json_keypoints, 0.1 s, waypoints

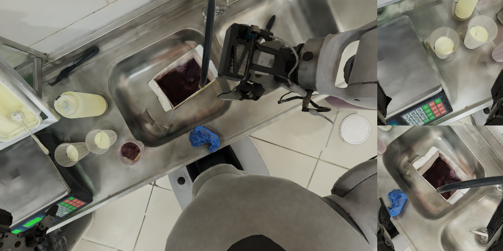R 339 -114 472, 44 58 -68, 80 -60 0, 121. L 251 452 390, 73 -30 -61, -37 -93 1, 121. Camera 290 -13 889, -7 4 -100, -44 -90 0
{"right": {"points": [285.9, -184.0, 554.4, 282.4, -71.8, 472.3, 394.7, -156.4, 472.4]}, "left": {"points": [162.9, 487.7, 463.5, 224.9, 386.9, 390.5, 276.5, 517.7, 389.1]}}

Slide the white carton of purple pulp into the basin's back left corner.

{"right": {"points": [278.9, -159.7, 545.6, 270.2, -49.9, 460.7, 385.3, -130.6, 460.9]}}
